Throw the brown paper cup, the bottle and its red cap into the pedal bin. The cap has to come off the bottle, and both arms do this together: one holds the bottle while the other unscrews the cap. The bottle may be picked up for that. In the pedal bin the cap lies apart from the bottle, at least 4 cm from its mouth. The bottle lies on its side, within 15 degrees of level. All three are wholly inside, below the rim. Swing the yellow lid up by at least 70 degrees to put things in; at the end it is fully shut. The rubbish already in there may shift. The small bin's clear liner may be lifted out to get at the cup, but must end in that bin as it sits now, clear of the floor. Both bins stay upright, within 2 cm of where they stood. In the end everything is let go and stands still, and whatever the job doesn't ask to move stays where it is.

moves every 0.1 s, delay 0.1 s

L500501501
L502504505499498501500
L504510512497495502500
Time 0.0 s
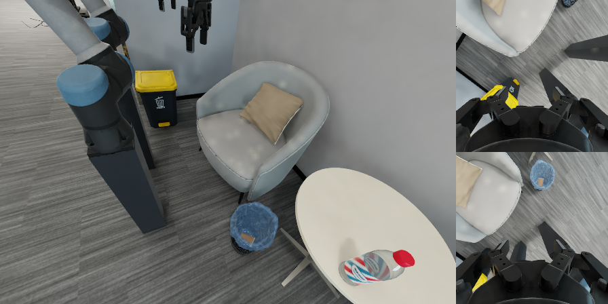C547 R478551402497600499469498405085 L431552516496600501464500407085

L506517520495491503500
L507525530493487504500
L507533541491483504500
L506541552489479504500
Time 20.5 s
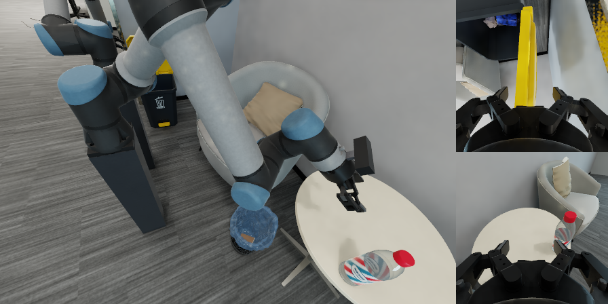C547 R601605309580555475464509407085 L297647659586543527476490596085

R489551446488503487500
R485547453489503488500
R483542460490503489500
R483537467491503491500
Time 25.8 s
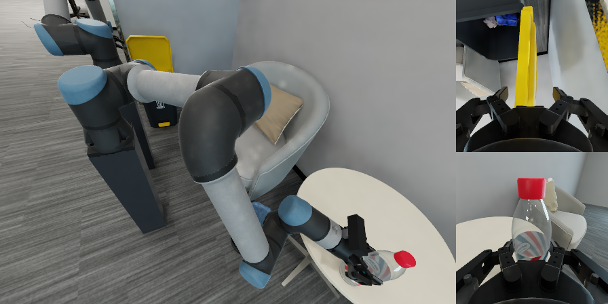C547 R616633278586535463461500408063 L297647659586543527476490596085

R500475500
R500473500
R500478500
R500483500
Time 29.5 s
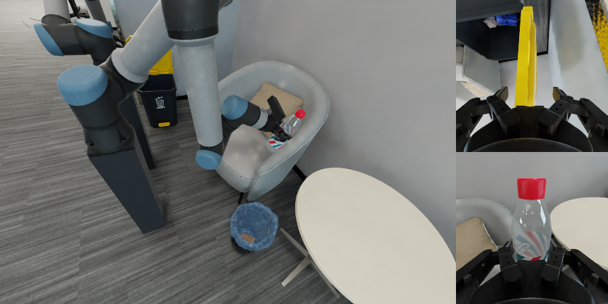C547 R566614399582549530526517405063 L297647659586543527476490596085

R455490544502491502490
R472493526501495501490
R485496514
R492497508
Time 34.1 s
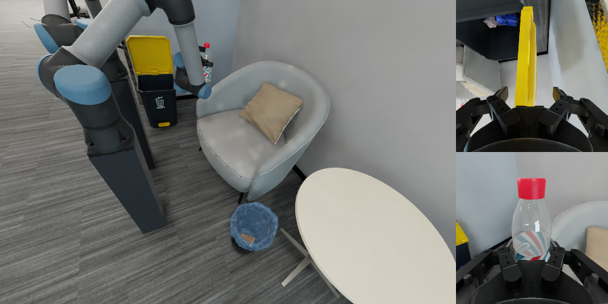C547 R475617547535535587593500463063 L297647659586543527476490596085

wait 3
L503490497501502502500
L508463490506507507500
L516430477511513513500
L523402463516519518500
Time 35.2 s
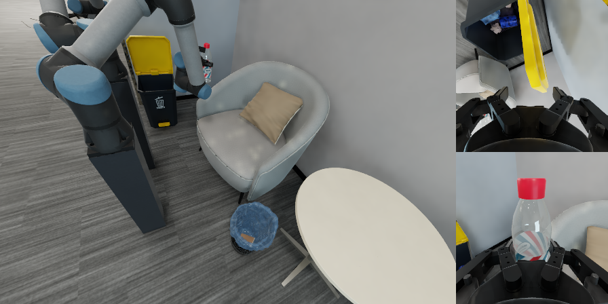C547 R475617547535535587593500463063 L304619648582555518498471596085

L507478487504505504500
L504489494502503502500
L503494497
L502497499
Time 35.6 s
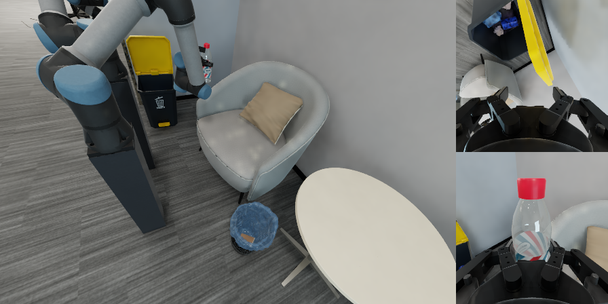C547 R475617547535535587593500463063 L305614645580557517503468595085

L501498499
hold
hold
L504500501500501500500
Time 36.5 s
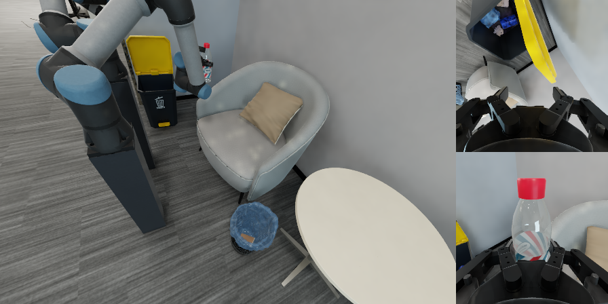C547 R475617547535535587593500463063 L316612646579560510514465592085

L630486499516542514500
L606489498513535511500
L618487490515540511500
L631485481518545512500
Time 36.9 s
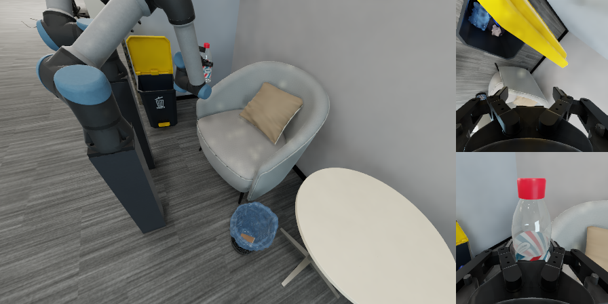C547 R475617547535535587593500463063 L344609646573568494546458578085

L606487482515537509500
L623485471518545510500
L635483459521552510500
L609486464517542508500
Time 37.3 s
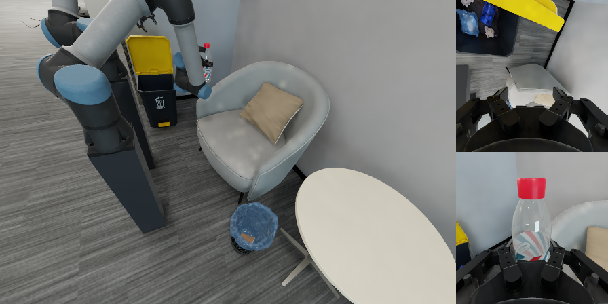C547 R475617547535535587593500463063 L373606641562576479573454550085

L622483451520550508500
L630481438522556507500
L604484447517546506500
L613482433520553505500
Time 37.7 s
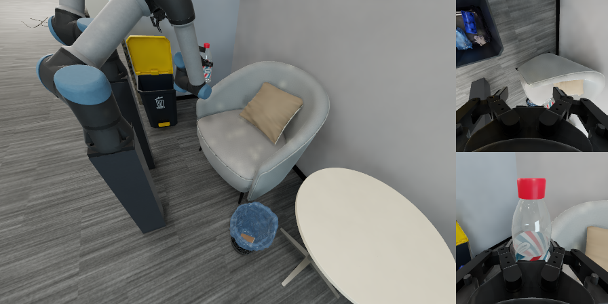C547 R475617547535535587593500463063 L403601629545584470589455506085

L616479420521559505500
L591484434517548503500
L596481421519554503500
L595479410520559502500
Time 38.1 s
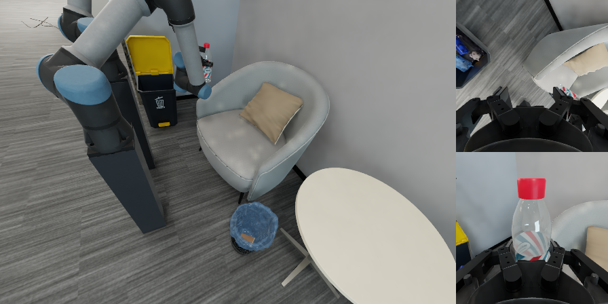C547 R475617547535535587593500463063 L429597612527591468583461461085

L574483427516547502500
L576481416518552501500
L574480409519555501500
L574478399520560500500
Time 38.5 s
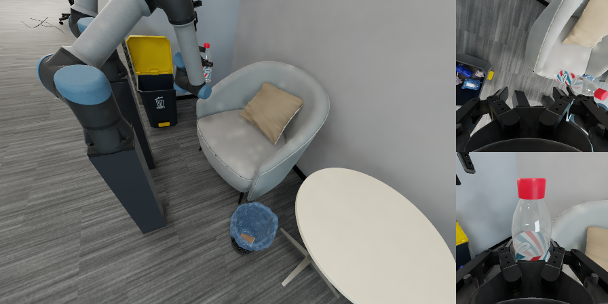C547 R475617547535535587593500463063 L448592593512595473558471424085

L556482419516547500500
L551482418515548500500
L545482420514546500500
L542482418514547499500
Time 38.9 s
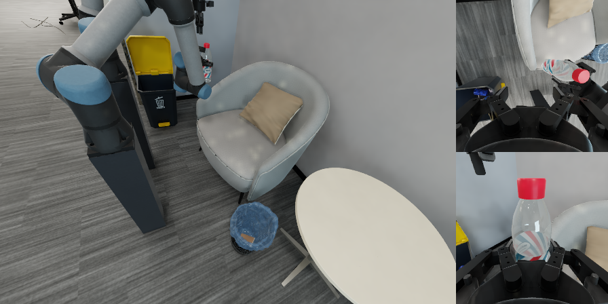C547 R475617547535535587593500463063 L463587572502599484519484403085

L537482421514545499500
L531484429512540499500
L524487442510533499500
L517491457507524499500
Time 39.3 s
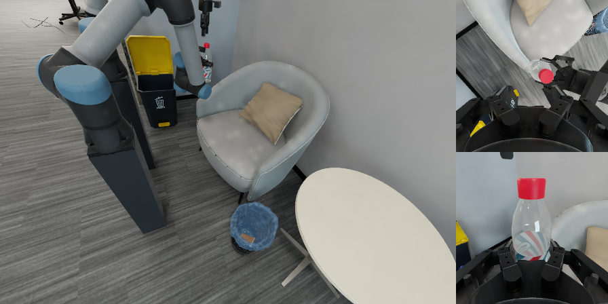C547 R475617547535535587593500463063 L472583553499600495483494402085

L511494473505515499500
L506497485503508500500
L503499493502504500500
L502500497
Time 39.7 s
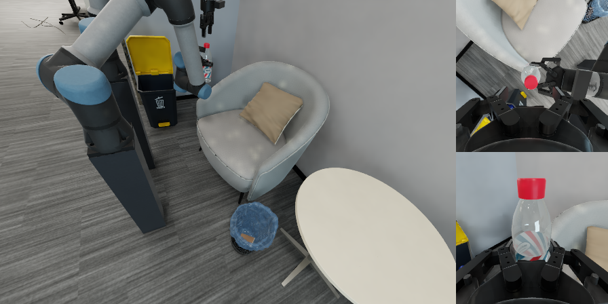C547 R475617547535535587593500463063 L474581547499600499471498404085

hold
hold
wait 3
L500505500499500500495
L500510501499500500495
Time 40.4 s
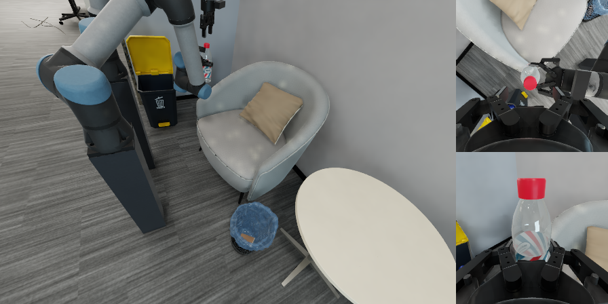C547 R475617547535535587593500463063 L475581546499600499470499405085

L500516501499500500486
L499521501500500500486
L499524502500500500491
L499521502500500500491
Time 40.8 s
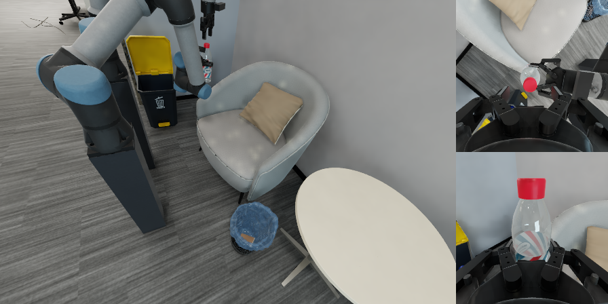C547 R475617547535535587593500463063 L475585546499600499470499405072

L499520502500500500495
L499519502
L499518502500499501492
L498517502500499501492
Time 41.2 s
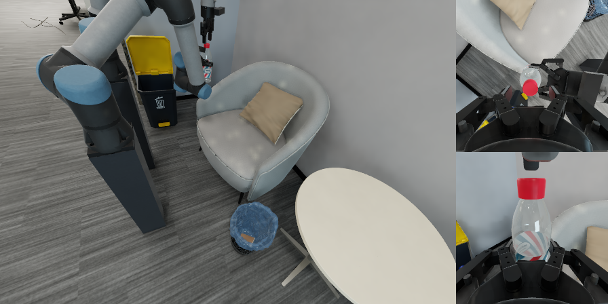C547 R475617547535535587593500463063 L475589546500600499470499405067

L498515502500499501492
L498512502500500501492
L499510502500500501492
L499508502500500500493
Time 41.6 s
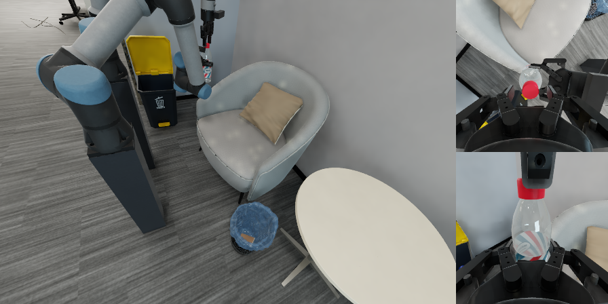C547 R475617547535535587593500463063 L475592546499600499470499405060

L499506502500500500488
L499505501500499500488
L499503501499499500484
L499503501499499501484
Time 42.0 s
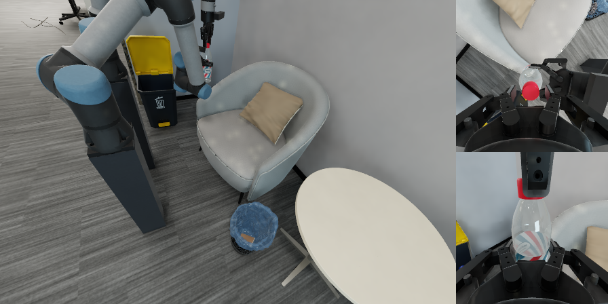C547 R475617547535535587593500463063 L475593547499600499470499405049

L499502501499500501482
L499502501500500501483
L500500501500500500460
L501499501500500500460
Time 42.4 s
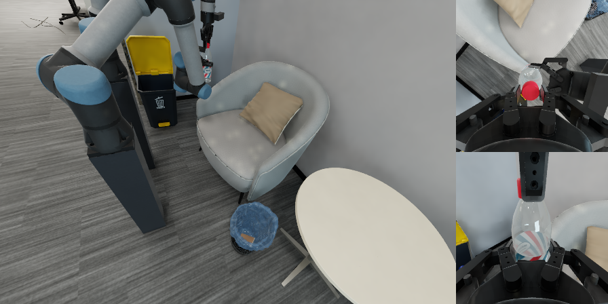C547 R475617547535535587593500463063 L474594547499600499470498405032

L501498501500492500468
L501498501500483500469
L501498501501476500469
L501498500501470500490
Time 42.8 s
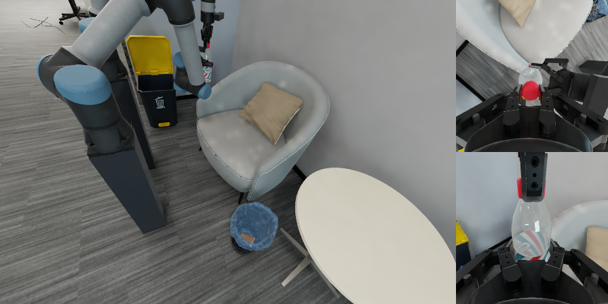C547 R475617547535535587593500463063 L474594547498600498478498402031

L501498500501468500490
L501498500501466500490
L501498500501466500490
L501498500501466500490
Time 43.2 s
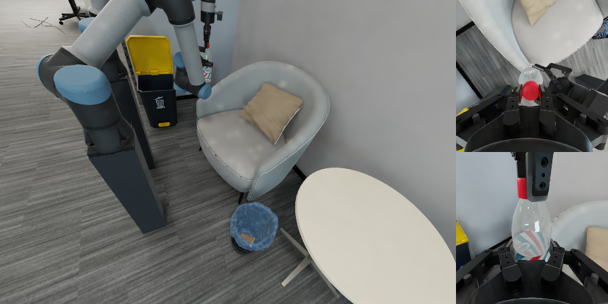C547 R475617547535535587593500463063 L474594547498600499505499400031

L501498500501466500490
L501497500501466500490
L501497500501466500490
L501497500501465500490
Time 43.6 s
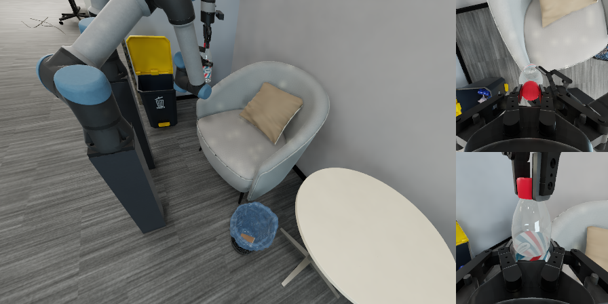C547 R475617547535535587593500463063 L474594547498600498534499406031

L501497500501465500490
L501497500501465500490
L501497500501466500490
L501497500501466500490
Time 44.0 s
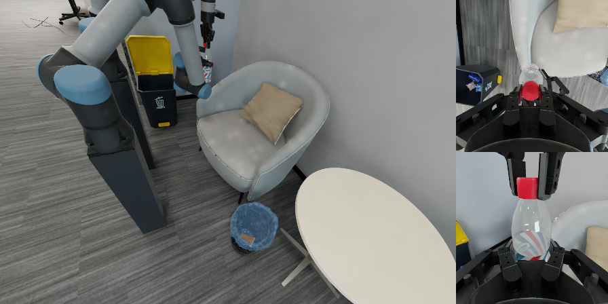C547 R475617547535535587593500463063 L474594547498600498559500420031

L501496500501466500490
L501495500501466500490
L501494500501466500490
L501494500501466500490
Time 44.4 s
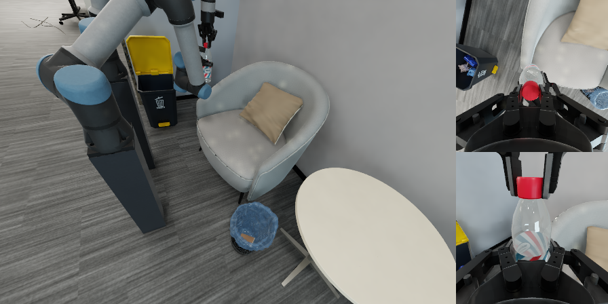C547 R475617547535535587593500463063 L474593547498600498580500440031

L501493500501466500490
L500492500501465500490
L500492500501465500490
L500491500501465500490
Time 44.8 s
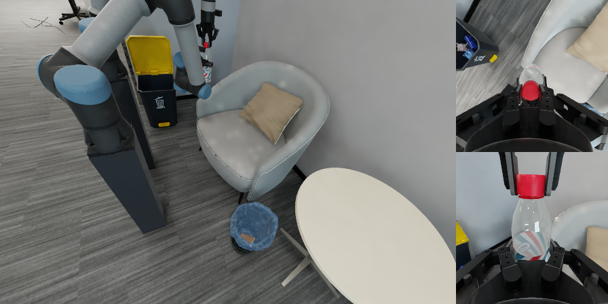C547 R475617547535535587593500463063 L474593547498600498594501465031

L500491500501466500490
L501490500501466500490
L501489500501466499490
L501487500501466499490
